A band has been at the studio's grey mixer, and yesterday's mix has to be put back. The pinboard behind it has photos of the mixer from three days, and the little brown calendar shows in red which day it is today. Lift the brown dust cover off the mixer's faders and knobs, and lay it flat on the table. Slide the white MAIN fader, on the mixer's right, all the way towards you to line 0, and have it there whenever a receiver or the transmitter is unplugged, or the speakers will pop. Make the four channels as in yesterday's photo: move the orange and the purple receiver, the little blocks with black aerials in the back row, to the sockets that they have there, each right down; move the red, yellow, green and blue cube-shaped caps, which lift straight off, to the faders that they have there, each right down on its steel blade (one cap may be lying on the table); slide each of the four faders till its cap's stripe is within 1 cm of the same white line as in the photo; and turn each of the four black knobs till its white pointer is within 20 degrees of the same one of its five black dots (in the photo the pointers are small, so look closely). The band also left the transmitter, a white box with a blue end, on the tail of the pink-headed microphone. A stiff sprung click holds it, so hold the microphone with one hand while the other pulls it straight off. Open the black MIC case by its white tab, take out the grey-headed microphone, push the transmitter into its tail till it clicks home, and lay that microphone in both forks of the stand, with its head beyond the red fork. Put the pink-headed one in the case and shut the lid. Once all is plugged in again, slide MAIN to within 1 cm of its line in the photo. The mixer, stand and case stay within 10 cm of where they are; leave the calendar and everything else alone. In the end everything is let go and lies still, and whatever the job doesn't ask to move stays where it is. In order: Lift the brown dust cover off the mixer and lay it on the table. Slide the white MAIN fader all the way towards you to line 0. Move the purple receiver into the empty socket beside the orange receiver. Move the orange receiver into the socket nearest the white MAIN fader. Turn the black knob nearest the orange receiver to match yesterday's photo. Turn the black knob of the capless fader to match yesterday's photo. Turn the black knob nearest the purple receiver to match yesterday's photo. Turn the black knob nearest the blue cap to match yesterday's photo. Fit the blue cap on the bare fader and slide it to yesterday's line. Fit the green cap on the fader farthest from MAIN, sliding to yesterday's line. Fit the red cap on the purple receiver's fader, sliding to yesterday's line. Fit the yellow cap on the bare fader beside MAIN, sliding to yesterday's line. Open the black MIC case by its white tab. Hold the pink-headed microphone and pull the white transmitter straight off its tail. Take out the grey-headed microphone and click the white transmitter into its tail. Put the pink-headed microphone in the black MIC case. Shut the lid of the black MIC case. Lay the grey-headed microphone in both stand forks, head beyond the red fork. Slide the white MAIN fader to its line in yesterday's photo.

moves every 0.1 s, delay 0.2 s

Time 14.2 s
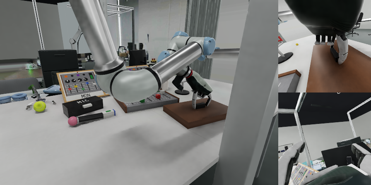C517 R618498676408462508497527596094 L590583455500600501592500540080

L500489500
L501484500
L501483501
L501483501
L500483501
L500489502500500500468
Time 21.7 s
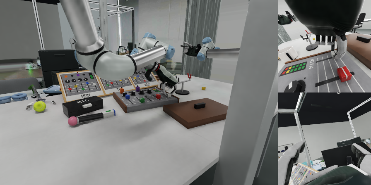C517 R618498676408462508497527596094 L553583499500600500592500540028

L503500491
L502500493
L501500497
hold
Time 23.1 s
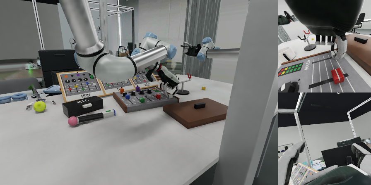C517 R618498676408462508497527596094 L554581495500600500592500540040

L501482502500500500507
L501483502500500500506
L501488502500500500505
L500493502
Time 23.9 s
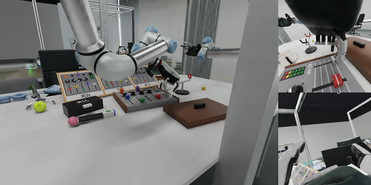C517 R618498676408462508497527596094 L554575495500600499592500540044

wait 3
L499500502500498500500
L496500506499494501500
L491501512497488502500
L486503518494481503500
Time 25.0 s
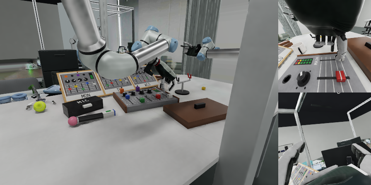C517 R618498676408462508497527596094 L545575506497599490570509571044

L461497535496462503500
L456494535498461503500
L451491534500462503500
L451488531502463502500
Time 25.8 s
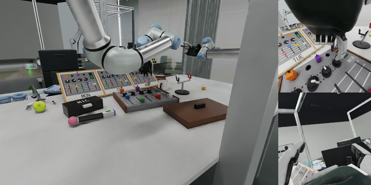C517 R618498676408462508497527596094 L511568530502600491485510598044

L464481514507480503500
L474484510505486502500
L484490505504492501500
L495496502501497500500
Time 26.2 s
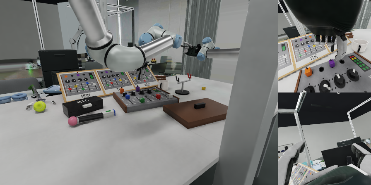C517 R618498676408462508497527596094 L499561535500600499462501592044

L498499500
L499501499
hold
hold
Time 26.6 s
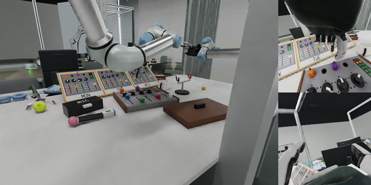C517 R618498676408462508497527596094 L498560535500600500460500592045

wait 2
L500506499
L500512499
L499512499
L500515498
L500516498
L500515498
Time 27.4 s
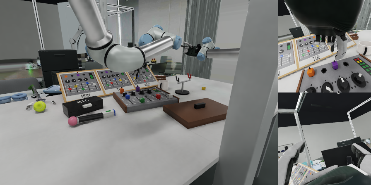C517 R618498676408462508497527596094 L498563535500600500460500592045

L500514498
L500516498
L500514498
L500515498
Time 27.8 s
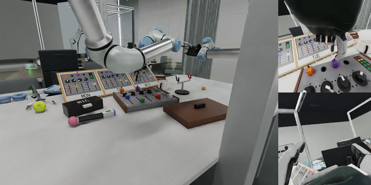C517 R618498676408462508497527596094 L497568535500600500460500592045

L500516498
L500515498
L500514498
L500515498
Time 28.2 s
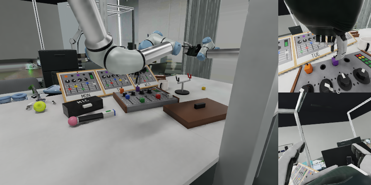C517 R618498676408462508497527596094 L497572535500600500460500592045

L500514497
L500514497
L500514498
L500514498
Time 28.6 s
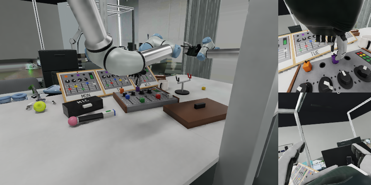C517 R618498676408462508497527596094 L497576535500600500460500592045

L500512498
L500512498
L500509498
L500506498
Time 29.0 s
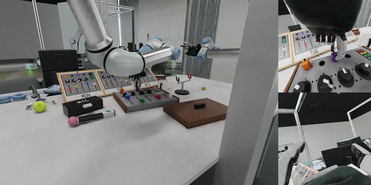C517 R618498676408462508497527596094 L497579535500600500460500592045

L500504498
L501503498500499501460
L501503498500499501460
L501502498500500500478
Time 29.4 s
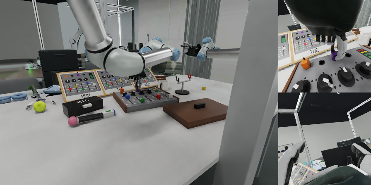C517 R618498676408462508497527596094 L497580535500600500460500592025

L501502498500501499481
L501502498500500500481
L501502499499500500481
L501497499
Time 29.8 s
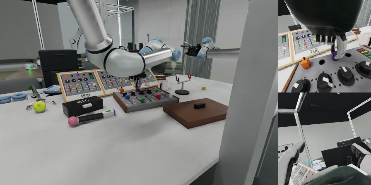C517 R618498676408462508497527596094 L497580535500600500460500591025

L501492499
L500487499
L501485500
L501485500
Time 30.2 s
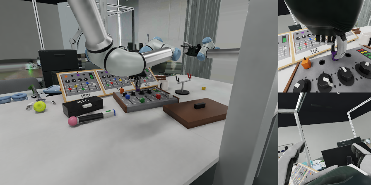C517 R618498676408462508497527596094 L497578535500600499460501591025

L501485500
L500489501
L499494502
L499498502
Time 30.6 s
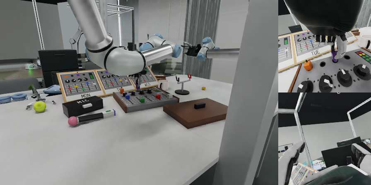C517 R618498676408462508497527596094 L497574534500600499460501592025

L500498502
L500498502
L500498502
hold
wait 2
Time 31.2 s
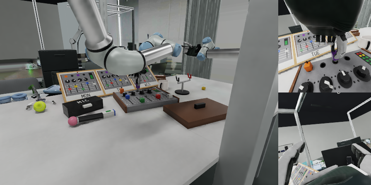C517 R618498676408462508497527596094 L497573535500600499460501592025

hold
L484498494
L455493482
L442492475
L461496482
L488500493
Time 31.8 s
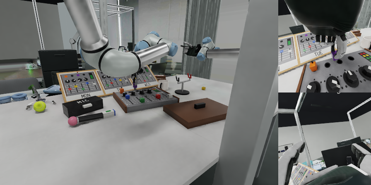C517 R618498676408462508497527596094 L485571530500600500460500592025

L499502498
L500502498
hold
hold
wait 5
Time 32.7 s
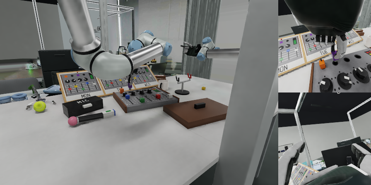C517 R618498676408462508497527596094 L482571528500600499460501592025

L499503501
L499507501
L499509501
L499508500
L500507501
L500507501
L500507501
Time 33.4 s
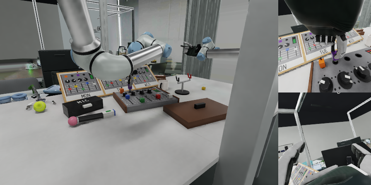C517 R618498676408462508497527596094 L482574528500600500460500592025

L500506500
L499505500
L499505500
L499505500
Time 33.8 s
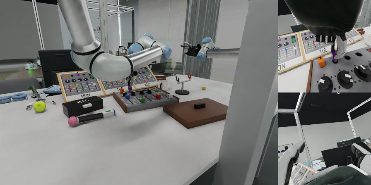C517 R618498676408462508497527596094 L482576529500600500460500592025

L500505500
L500505500
L500504501
L500503501
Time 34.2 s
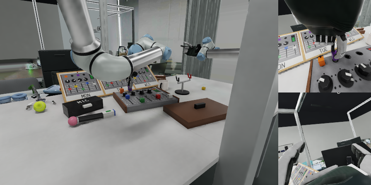C517 R618498676408462508497527596094 L482577528500600499460501592025

L500503501
L500502501
L500503501
L500503501
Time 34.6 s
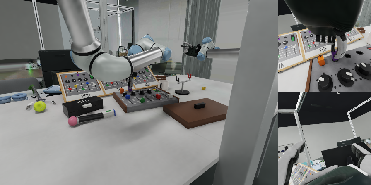C517 R618498676408462508497527596094 L482578528500600499460501592025

L500503501
L500503501
L500503501
L500503501
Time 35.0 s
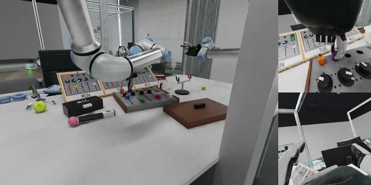C517 R618498676408462508497527596094 L482579528500600499460501592025

L500503501
L500503501
hold
hold
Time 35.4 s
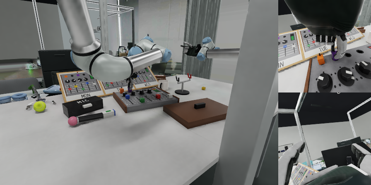C517 R618498676408462508497527596094 L482580528500600499460501592025

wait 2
L500501501501500500525
L500501501501500500525
L500500500500500500515
L500500500500500500505
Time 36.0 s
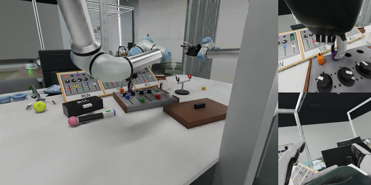C517 R618498676408462508497527596094 L482580529500600500460500592036

hold
L500499502
hold
L500494500500500500506
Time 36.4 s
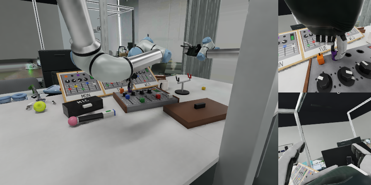C517 R618498676408462508497527596094 L482580529500600500460500592037

L500489500500500500506
L500484500500500500507
L500483502500500500506
L500483502500500500507
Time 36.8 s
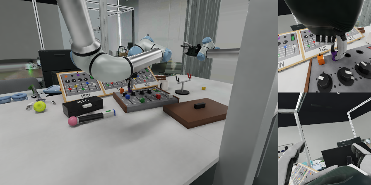C517 R618498676408462508497527596094 L482578528500600500460500592040

L500483502500500500507
L500488501500500500505
L500493501
L499498501
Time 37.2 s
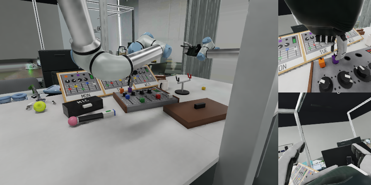C517 R618498676408462508497527596094 L482573528500600499460501592044

L499498501
L499498502
hold
hold
hold
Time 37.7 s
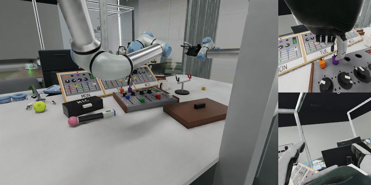C517 R618498676408462508497527596094 L482572529500600500460500592044

hold
L484501493
L455503480
L443503473
L462503481
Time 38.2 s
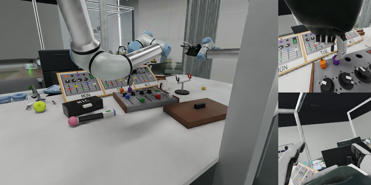C517 R618498676408462508497527596094 L473572525500600500460500592044

L489501493
hold
hold
hold
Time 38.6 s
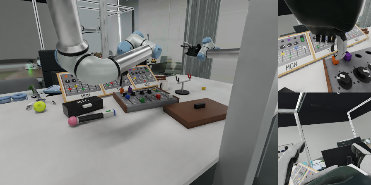C517 R618498676408462508497527596094 L467573522500600500460500592044

hold
L500507499
L500512499
L500513499
L500512499
L500512499
L501512500
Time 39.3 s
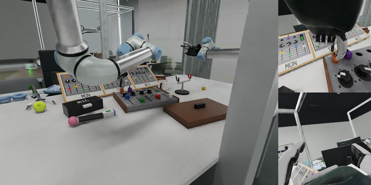C517 R618498676408462508497527596094 L466577521500600500460500592044

L501511500
L501510500
L501507499
L500504499
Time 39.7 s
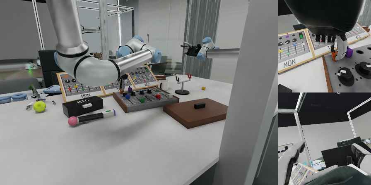C517 R618498676408462508497527596094 L467580522500600500460500592044

L501502499
L501502500500500500460
L501501500500500500460
L500501500500500500479
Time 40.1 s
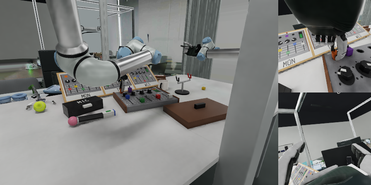C517 R618498676408462508497527596094 L467581521500600500460500592025

L501501500500500500480
L501501500500500500480
L501501500500500500480
L501496500
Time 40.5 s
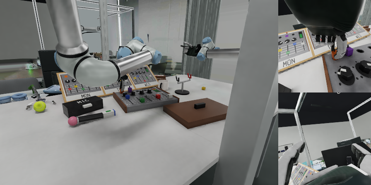C517 R618498676408462508497527596094 L466580521500600500460500591025

L501491500
L501486500
L501484500
L500484500
L500485501
L500489502
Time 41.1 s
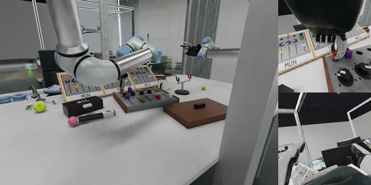C517 R618498676408462508497527596094 L467576521500600499460500592025

L500494502
L500497501
L500497502
L500497502
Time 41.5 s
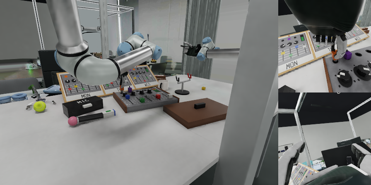C517 R618498676408462508497527596094 L467574521500600500460500592025

L499498501
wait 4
L514483509
L540450524
L550436530
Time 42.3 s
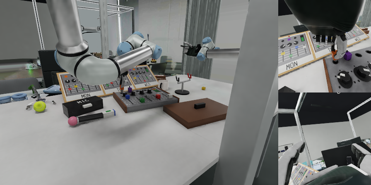C517 R618498676408462508497527596094 L467572522500600500460500592025

L533457519
L511488505
L502501499
L501502499
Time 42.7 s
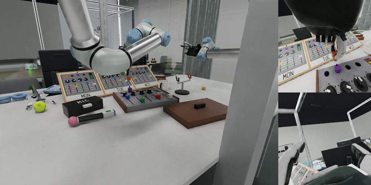C517 R618498676408462508497527596094 L480556529500600500460500592025

L501502499
L502502499
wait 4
L507504504
L525515514
L549528525
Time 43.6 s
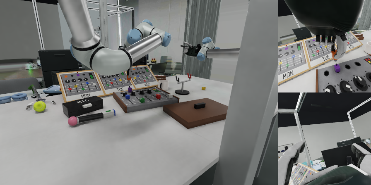C517 R618498676408462508497527596094 L481558530500600500460500591025

L567537530
L572538526
L565532518
L546520510
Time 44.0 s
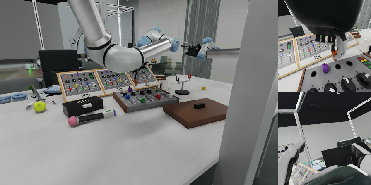C517 R618498676408462508497527596094 L504571539500600499460500591025

L522507505
L506500502
L501498501
L501498501
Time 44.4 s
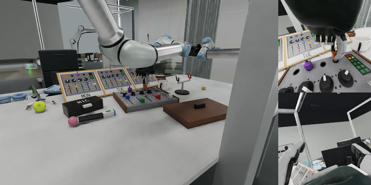C517 R618498676408462508497527596094 L512575541500600500460500592025

L501498501
L501498501
L501498501
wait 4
L499502500
L499505500
L499506501
L499507500
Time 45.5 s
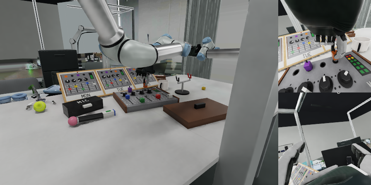C517 R618498676408462508497527596094 L512575541500600500460500592025

L500505500
L500504500
L500505499
L501505500
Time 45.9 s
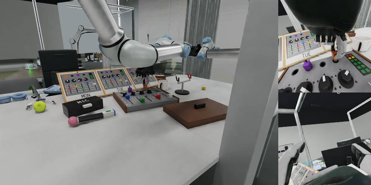C517 R618498676408462508497527596094 L512577542500600500460500592025

L501505500
L501506499
L500506498
L500506498
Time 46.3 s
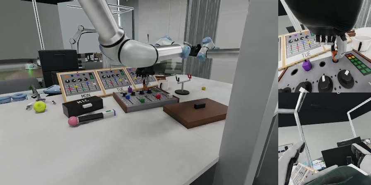C517 R618498676408462508497527596094 L512577542500600500460500592025

L500506499
L500505499
L500505499
L500505499
